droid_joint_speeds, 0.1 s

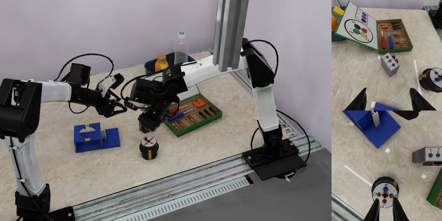R joints 73 108 89 -50 15 33, 170 6 122, 33 25 -91, 61 -79 0, 21. L joints -34 99 64 -11 41 33, 299 60 146, 7 -84 -55, -100 -8 1, 59. Camera -643 245 909, 72 -27 -64, -36 -93 -1

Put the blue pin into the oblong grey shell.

[0.00, 0.00, 0.00, 0.00, 0.00, 0.00, 0.79, 0.00, 0.00, 0.00, 0.00, 0.00, 0.00, 0.36]
